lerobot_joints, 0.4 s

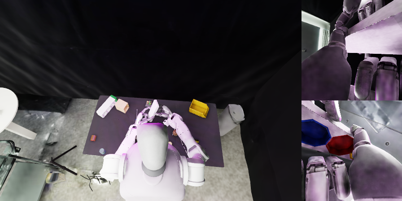R joints 34 -23 50 73 -58 24 25, 451 8 242, -27 91 32, -94 -32 12, 63, tips -51 -61 200, -51 -139 201, -25 -78 97, -4 -80 91, 14 -85 82. L joints 9 -18 63 95 -86 -15 17, 443 21 208, 30 -94 15, 95 30 -2, 64, tips -50 67 196, -52 147 196, -22 83 95, -3 85 90, 15 90 78. Camera -93 -1 1357, 50 3 -87, 4 -100 -1
{"right_j1.pos": 34.5, "right_j2.pos": -23.2, "right_j3.pos": 50.1, "right_j4.pos": 73.3, "right_j5.pos": -58.1, "right_j6.pos": 24.3, "right_j7.pos": 24.9, "right_grip.pos": 65, "right_thumb_x.pos": -51.4, "right_thumb_y.pos": -60.8, "right_thumb_z.pos": 200.2, "right_index_x.pos": -51.2, "right_index_y.pos": -138.8, "right_index_z.pos": 200.9, "right_middle_x.pos": -25.4, "right_middle_y.pos": -78.4, "right_middle_z.pos": 96.9, "right_ring_x.pos": -4.4, "right_ring_y.pos": -79.9, "right_ring_z.pos": 90.6, "right_little_x.pos": 14.0, "right_little_y.pos": -84.5, "right_little_z.pos": 81.7, "left_j1.pos": 8.5, "left_j2.pos": -18.0, "left_j3.pos": 63.1, "left_j4.pos": 95.2, "left_j5.pos": -86.2, "left_j6.pos": -15.3, "left_j7.pos": 17.4, "left_grip.pos": 67, "left_thumb_x.pos": -49.6, "left_thumb_y.pos": 67.3, "left_thumb_z.pos": 195.6, "left_index_x.pos": -52.0, "left_index_y.pos": 146.9, "left_index_z.pos": 195.5, "left_middle_x.pos": -22.2, "left_middle_y.pos": 83.3, "left_middle_z.pos": 95.4, "left_ring_x.pos": -3.1, "left_ring_y.pos": 84.9, "left_ring_z.pos": 89.6, "left_little_x.pos": 15.3, "left_little_y.pos": 90.0, "left_little_z.pos": 78.1}

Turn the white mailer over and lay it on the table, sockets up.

{"right_j1.pos": 34.6, "right_j2.pos": -23.2, "right_j3.pos": 50.1, "right_j4.pos": 73.1, "right_j5.pos": -58.1, "right_j6.pos": 24.3, "right_j7.pos": 25.0, "right_grip.pos": 50, "right_thumb_x.pos": -51.4, "right_thumb_y.pos": -60.8, "right_thumb_z.pos": 200.2, "right_index_x.pos": -51.2, "right_index_y.pos": -138.8, "right_index_z.pos": 200.9, "right_middle_x.pos": -25.4, "right_middle_y.pos": -78.4, "right_middle_z.pos": 96.9, "right_ring_x.pos": -4.4, "right_ring_y.pos": -79.9, "right_ring_z.pos": 90.6, "right_little_x.pos": 14.0, "right_little_y.pos": -84.6, "right_little_z.pos": 81.7, "left_j1.pos": 8.6, "left_j2.pos": -18.0, "left_j3.pos": 63.2, "left_j4.pos": 95.1, "left_j5.pos": -86.0, "left_j6.pos": -15.1, "left_j7.pos": 17.4, "left_grip.pos": 85, "left_thumb_x.pos": -49.6, "left_thumb_y.pos": 67.3, "left_thumb_z.pos": 195.6, "left_index_x.pos": -51.9, "left_index_y.pos": 146.8, "left_index_z.pos": 195.5, "left_middle_x.pos": -22.2, "left_middle_y.pos": 83.3, "left_middle_z.pos": 95.4, "left_ring_x.pos": -3.1, "left_ring_y.pos": 84.9, "left_ring_z.pos": 89.6, "left_little_x.pos": 15.3, "left_little_y.pos": 90.0, "left_little_z.pos": 78.1}
